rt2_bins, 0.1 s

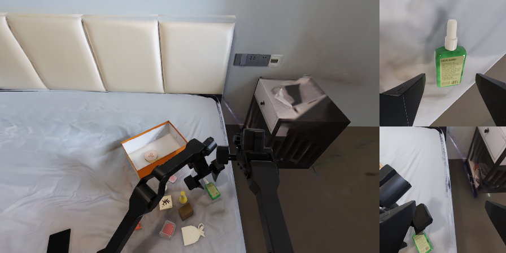R 355 -243 280, 76 -4 -65, -4 -100 2, 86. L 334 -142 57, -19 -33 -92, 49 -85 20, 61. Camera -62 -58 841, 70 1 -71, 2 -100 0

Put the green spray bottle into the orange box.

0 128 128 128 128 128 128 0 129 130 129 129 127 129 75
